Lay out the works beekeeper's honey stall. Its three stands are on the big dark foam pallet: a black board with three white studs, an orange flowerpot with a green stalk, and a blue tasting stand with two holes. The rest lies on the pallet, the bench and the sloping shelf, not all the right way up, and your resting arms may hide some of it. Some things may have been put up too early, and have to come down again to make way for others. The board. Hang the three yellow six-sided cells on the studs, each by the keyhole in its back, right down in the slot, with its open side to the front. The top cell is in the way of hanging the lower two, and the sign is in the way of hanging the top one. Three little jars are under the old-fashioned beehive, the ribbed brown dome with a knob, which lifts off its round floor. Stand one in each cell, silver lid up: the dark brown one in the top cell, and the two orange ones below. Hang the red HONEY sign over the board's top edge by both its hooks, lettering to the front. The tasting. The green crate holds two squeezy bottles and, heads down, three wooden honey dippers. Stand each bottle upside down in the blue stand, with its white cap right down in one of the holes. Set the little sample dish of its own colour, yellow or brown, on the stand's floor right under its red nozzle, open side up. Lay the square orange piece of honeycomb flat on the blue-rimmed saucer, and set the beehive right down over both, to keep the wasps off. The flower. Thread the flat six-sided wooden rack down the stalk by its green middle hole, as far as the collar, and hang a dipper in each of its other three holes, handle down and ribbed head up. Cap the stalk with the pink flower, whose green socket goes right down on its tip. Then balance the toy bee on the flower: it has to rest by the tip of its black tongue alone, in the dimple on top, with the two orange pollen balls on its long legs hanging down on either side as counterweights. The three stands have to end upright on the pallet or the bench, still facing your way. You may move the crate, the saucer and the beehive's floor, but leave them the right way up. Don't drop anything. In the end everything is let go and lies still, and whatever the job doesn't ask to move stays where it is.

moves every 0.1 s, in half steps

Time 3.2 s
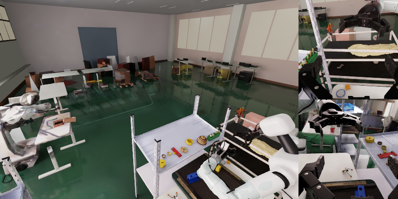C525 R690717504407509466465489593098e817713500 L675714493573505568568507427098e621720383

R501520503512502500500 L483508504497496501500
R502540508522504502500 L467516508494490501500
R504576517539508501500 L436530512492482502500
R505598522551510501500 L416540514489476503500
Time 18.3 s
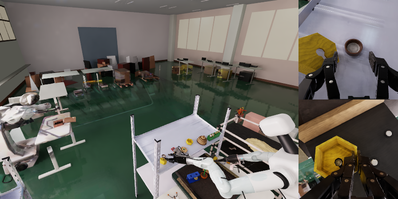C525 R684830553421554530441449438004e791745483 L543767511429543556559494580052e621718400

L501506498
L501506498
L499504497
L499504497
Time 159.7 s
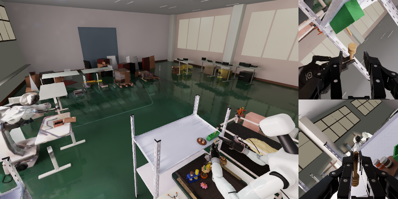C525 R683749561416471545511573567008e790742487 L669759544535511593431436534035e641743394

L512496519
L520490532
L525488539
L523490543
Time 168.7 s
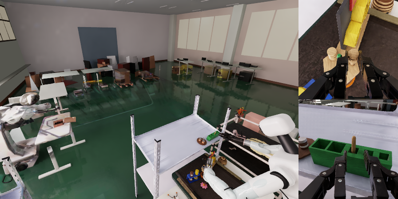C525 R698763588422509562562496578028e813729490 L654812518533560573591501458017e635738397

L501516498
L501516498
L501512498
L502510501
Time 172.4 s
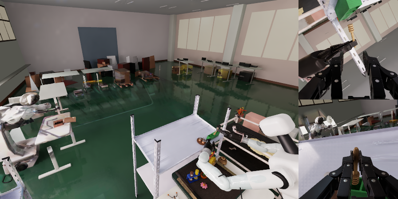C525 R684743580417492555551529581008e809729493 L661746545555519581433451556033e628726413

R476488440480488537493 L503494502
R481486451483488532493
R478488449482488533493e467536482
R472490438478484538493e452542479
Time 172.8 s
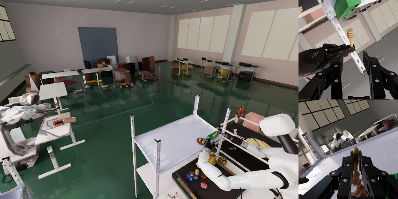C525 R680740570416478550533551579008e803735490 L661745545555519582433452556033e628726413

R468484426474480545493
R474486439481482535493
R481488455487486525493
R493492481495494511493
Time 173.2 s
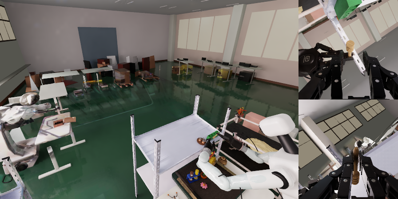C525 R676738560417466545513566574008e794741488 L661745545555519581433452556033e628726413

R494496491
hold
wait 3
L510500511
L519500519
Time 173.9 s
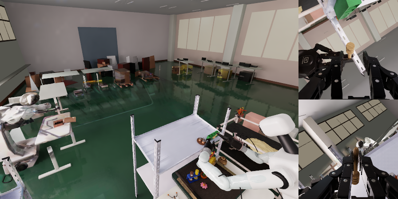C525 R676737559417465544511566574008e793741487 L662746546555519582433452556033e629726414

L533500527
L540498534501502503500
L536500537
L532500536
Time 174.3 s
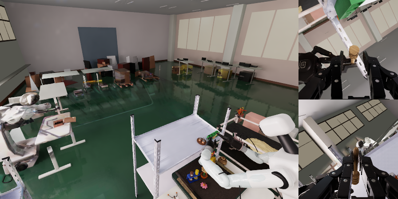C525 R676737559417465544511566574008e793741488 L668746553555519581433451557033e631727418

L519502526
L513502517
L504500509500500500467
L502500504500500500467
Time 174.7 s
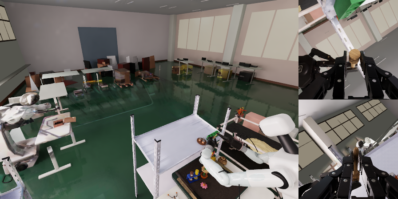C525 R676737559417465544511566574008e793741488 L670746555555519581433451557020e633727421

L502500501500500500479
L503500499500502500484
L503500499500502500484
L503500499500502500484
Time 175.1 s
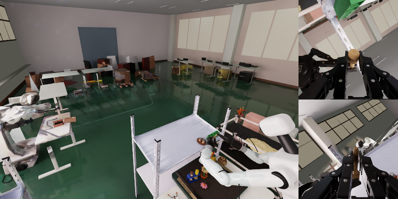C525 R676738559417465544511566574008e793741487 L670747556555519581433452557017e633727422

R500498500499500502515
R501498498499500502515
R501500498500500500512
L496500502
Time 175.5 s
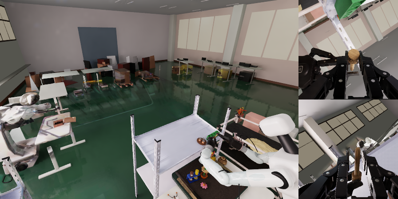C525 R675737559417465544511567574021e793741487 L670747555556519581434452557017e633726422

R502502504
hold
hold
R512506496
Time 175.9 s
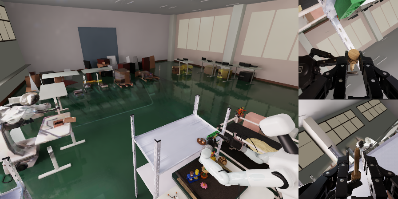C525 R676737559417465544511566574021e793741487 L670747556556519581434451557017e633726422

R521508489
R537516478
R549520474
R523530486507502485500
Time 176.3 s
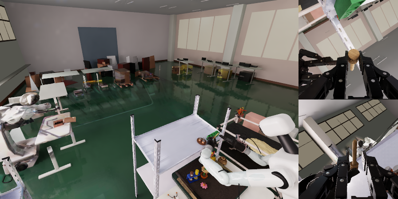C525 R683742555417467544513566574021e798741485 L670747556556519581434452557017e633726422

R491532499512504472500
R477528507513506471500 L479504489505500515490
R477534507513506471500 L458508476511502528490
R474534507513504471507 L425522458519506549490
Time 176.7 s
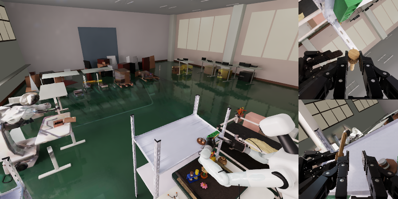C525 R678748556413480545529553580022e804738485 L666748552555522581444438555017e631725420

R472532511513504471507 L408530447525510562490
R469530512515502469509 L407540442527512571490
R469530512513502468506 L419548440527512573490
R471530513515500469507 L436558439527516573490
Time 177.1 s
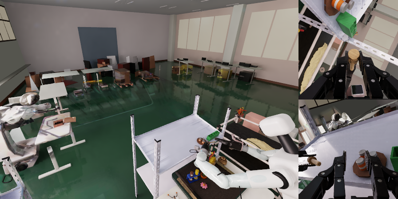C525 R672756559411495545540536584032e806736488 L651755542549532581490409541017e626723413

R469532512513498471500 L449566438525518574490
R469532512515498469506 L464572440521520572490
R469530512515498469500 L473574441523522573490
R461538513520496461500 L481582439521526572490
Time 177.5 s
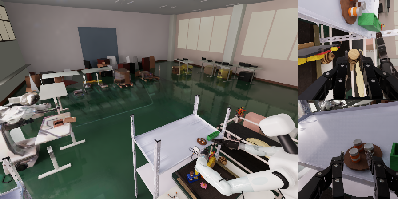C525 R666764561411511544545516588038e804733492 L645767531543541580546413520017e625725403

R453546515525492452500 L487584438518526573490
R459534510519492462500 L490584440517528572490
R472524506512494472500 L494582442517532572490e516526448
R484516499506496487500 L492584441515534571490e517524454
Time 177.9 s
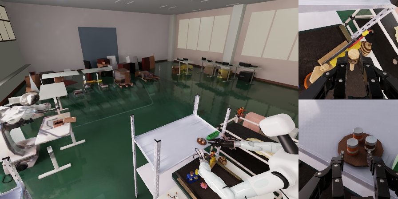C525 R660770564414527543543496590038e798730498 L644781522536550579582443498017e627729395

R492502497 L494580442516534569490
R498502496 L489576442512534564490
R498500496 L483568444509532557490
L483546459507522542490
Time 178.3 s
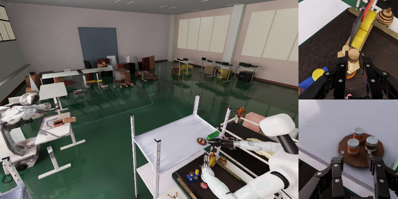C525 R659771564414527542543495590038e798730499 L642796511530558576595492469017e629732387

L485532472504514528490
L492518483502508513490
L494508491
L495502497
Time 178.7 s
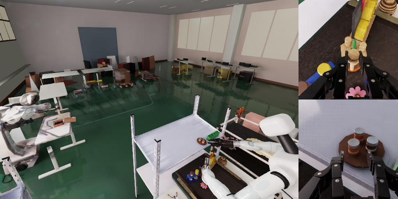C525 R659771563414527542543495590038e798730499 L641799508529559575593500464017e630732385

hold
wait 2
L502502515
L509504531497498501490
L517502544
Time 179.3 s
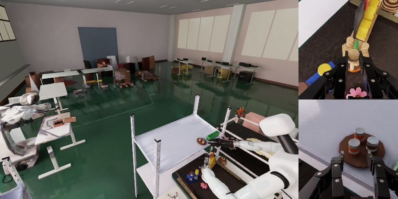C525 R659771563414527542542495590038e797730499 L642800511528561574594500465017e630732387

L519496545
L515498537
L509500524
L506506513
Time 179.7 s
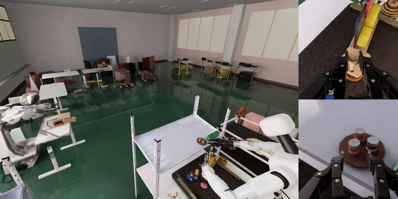C525 R659771563414527542542495590038e797730499 L643800517528560575594500465017e630733392

L502514504
L504514500
L506514499
L504514500
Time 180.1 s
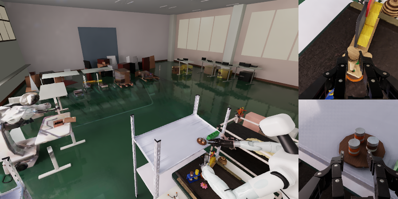C525 R659771563414527542542495590038e797730499 L643802517528560575594500465017e631734393

L503518499
L504516500
L504510500
L503504499
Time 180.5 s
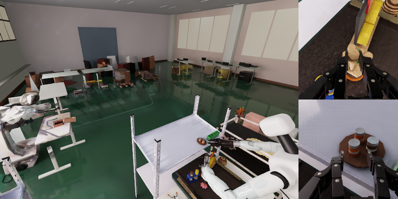C525 R659771563414527542542495590038e797730499 L644804517528560575594500465017e632735394

hold
hold
L502516501
L502532501
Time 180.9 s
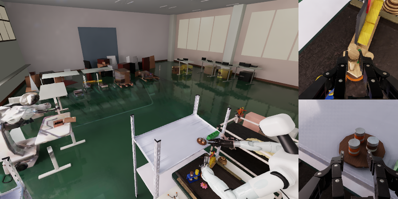C525 R659771563414527542542495590038e797730499 L644805517528560575593501464017e632735394

L503542499
L503538499
L503528499
L503522499
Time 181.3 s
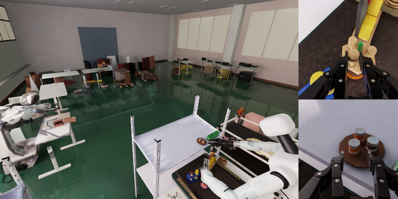C525 R659771563414527542542495590038e797730499 L643812517528560575593500465017e635738396

L503520499
L503518499
L502518501
L502516501
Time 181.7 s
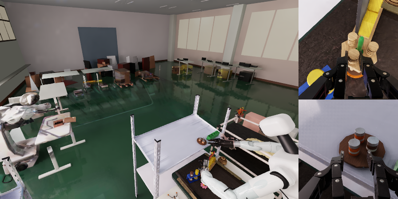C525 R659771563414527542542495590038e797730499 L644815517528560575593500465017e636739397

L502510501
L502506501
L502506501
L502504501
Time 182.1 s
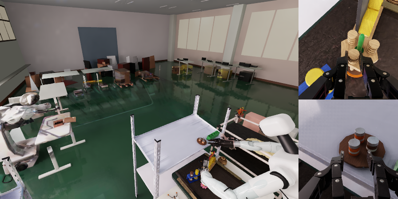C525 R659771563414527542542495590038e797730499 L644817517528561575594500465017e636739398

hold
hold
hold
L502502501498500499515
L502502501498500499515
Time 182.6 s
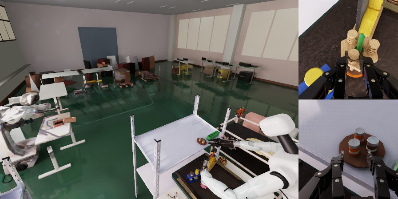C525 R659771563414527542542495590038e797730499 L644817517528561574594499465023e636739398

L502500501500500500513
hold
hold
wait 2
L496492491
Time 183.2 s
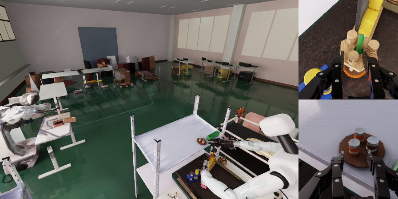C525 R659771563414527542542495590038e797730499 L644817517528561574594499465031e636739398

L492486483
L483476466
L478470456
L475500438487502506500
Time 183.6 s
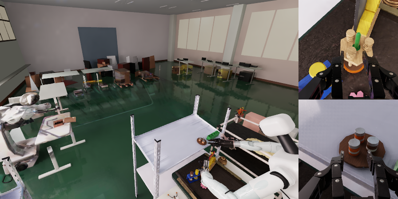C525 R659771563414527542542495590038e797730499 L642813511528561574594499465031e634737392

L475534423475506513500
L480554422471510517510
L478558430468508518511
L484556438471508517509
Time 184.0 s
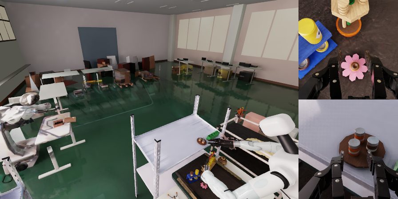C525 R659771563414527542542495590038e797730499 L639823497525577559592499462039e630733391

L486546451474508515500
L491534466482506510500
L496522481490504505500
L500510493
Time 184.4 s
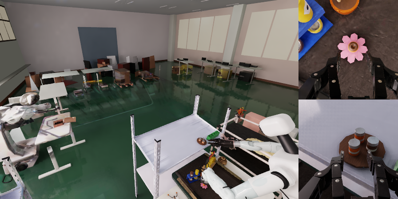C525 R659771563414527542542495590038e797730499 L637831488521586546591501458043e628731394

L499504497
hold
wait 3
R492502505501502498500 L504508505497502501500
R483506508 L506518509
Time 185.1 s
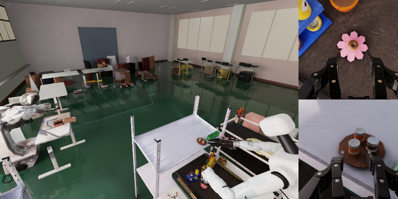C525 R658771564414528543543494590038e796730498 L637833488521587545590500457043e629731396

R473510514499504497500 L510526518
R468514520500506496500 L511532521498500499500
R464510520 L512534522
R467510519 L511530524
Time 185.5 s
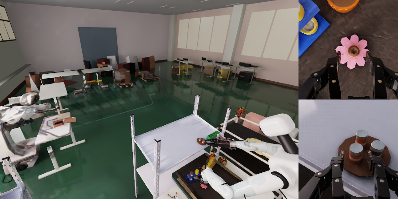C525 R652773567416529545545493589038e788733498 L639839492521587544590500457043e631733401

R479508515 L510522518
R486504508 L507514511
R494502506500502500462 L503506507500500500460
R498500503500502500462 L501502503500500500460
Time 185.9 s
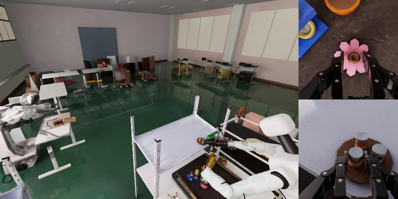C525 R649774568416529545545493589027e785733499 L640842493522587544590499457031e633735404

R502502501498500499474 L499500502500500500470
R502502504498500499478 L497500501500500500480
R502502504500500500478 L498500499500500500480
R502502501500500500478 L500500500500498500480
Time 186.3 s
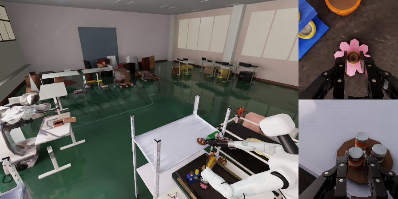C525 R649774568416529545545493589023e785732500 L640842494521587544590499457021e633734404

R502496501 L500496500
R503492499 L498492499
R503482499 L498484496
R501474498 L498476496
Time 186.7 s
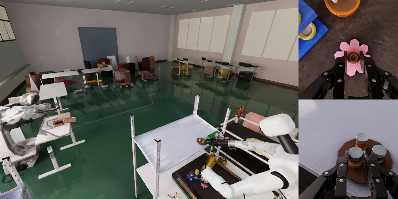C525 R649773568416530545545493589023e786732500 L640839494522587544591499458021e632734404

R512452496501498503490 L498446503499500502490
R523434493501496506490 L499418509496498502490
R542458498502496508490 L505392522496494507490
R554494496500496507490 L511382528493492507490
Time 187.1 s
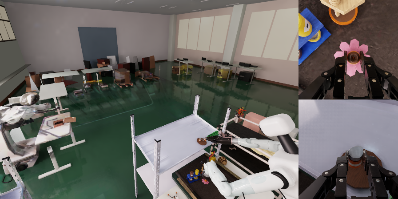C525 R655763566413526543543495590023e794728501 L642824495519590540593498463021e628728405

R561516496499498506490 L511380542493494507490
R560508498499498509490 L501380555493492507490
R579518490502500513490 L509388562495492508490
R603530486502502513490 L517396560495492508490
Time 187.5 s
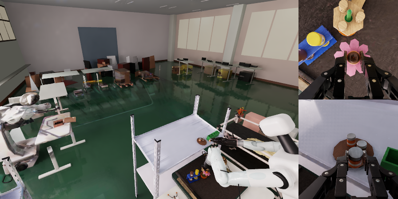C525 R669767565411519542543498590023e805727496 L644804502512593535596499471021e626718418

R606552477501508510490 L516430554497494505490e497430569
R599554474502510508490e548542419 L508458552498496503490e498436553
R578576466500514504490 L490480531
R562588465501516498490 L496484518
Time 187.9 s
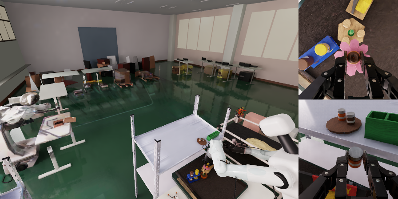C525 R688781559415516550550498587023e813736480 L645797510509594533596501473021e626709428

R538598462495520497490 L502496504
R528604470493520493490 Le489480495
R513612475488520493490 Le487476494
R506614483487518490490 L491494504
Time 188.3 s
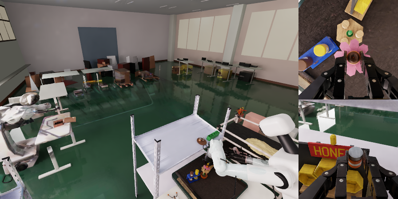C525 R693803554424524560561498579023e808747464 L645797510509594533596501473021e625707428

R495614485486516489490 L496496502
R494614491484516488490
R490606496484512488490
R487596502484510488490 Le492480495
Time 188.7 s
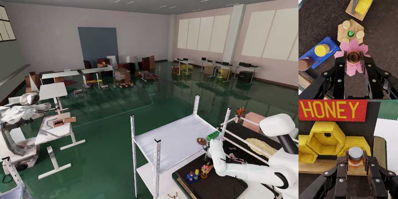C525 R692826552433538564569500573023e795753458 L645797510509594533596500473021e624706428

R491566506489508491490 Le492480495
R491544504492504495490 L494498501
R495518504
R495502504
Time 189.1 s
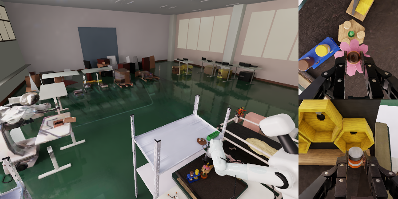C525 R692835553436544563571501571023e789755458 L645796510509594534596501473021e624704428

R494496501
R496496502
R496496502
R496496502
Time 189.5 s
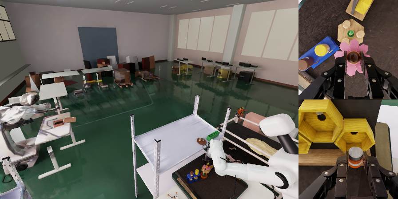C525 R691834553436544563571501571023e789755458 L645797510509594534596501473021e623704427

hold
hold
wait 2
R495500504502500504490 L505504522508500498490
R492502509506502506490 L511510542515502495490
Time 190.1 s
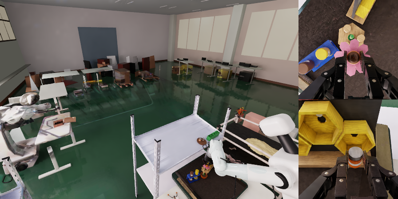C525 R691834553435542564571502570023e788754460 L646796513510592537596501473021e623705427

R488502511507500507490 L515516552519502493490
R483500508506500506490 L514520549519500493490
R489498507 L508516529510498495490
R482500510 L503518507
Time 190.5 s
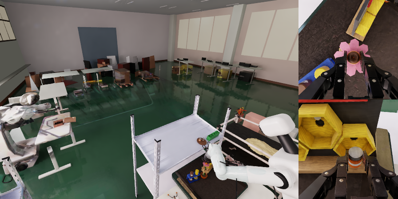C525 R689835555435538566571502570023e783754463 L648799521513588546596500472021e624710424

R479502518 L502518501
R476498520 L503520502
R479500515 L504522500
R484502511 L503520499
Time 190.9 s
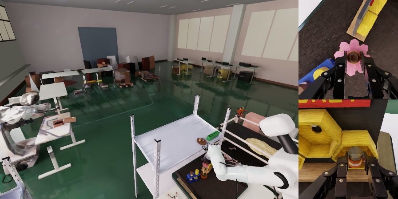C525 R685835559435538566571502570023e778754466 L647801521513588546596500473021e625711424

R491500506 L504518498
R494498501 L502518497
Re496496510 L499522497
Re498496511 L498520499
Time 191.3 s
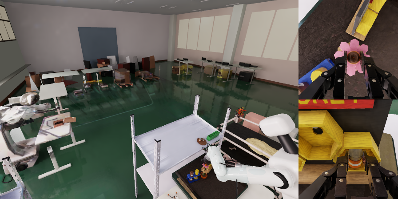C525 R684835559434538565571501570023e777753468 L648804521514588546596500473021e625713424

R502502501 L500516500
R502506501 L500512500
R498506499 L500508500
R497500498 L498506499
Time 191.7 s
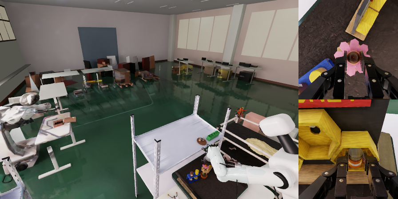C525 R684836560435538566571502570023e776753469 L648806521514588546596499473021e626714424

L498504499
hold
R503504499
hold
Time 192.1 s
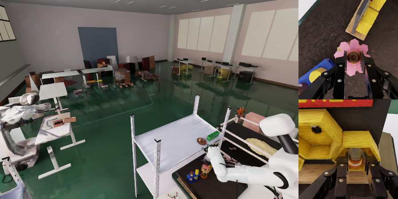C525 R684836560434538565571502570023e776753469 L648806521514588546596500473021e626714424

hold
hold
hold
hold
R500500500502500501516 L500500500500500500515
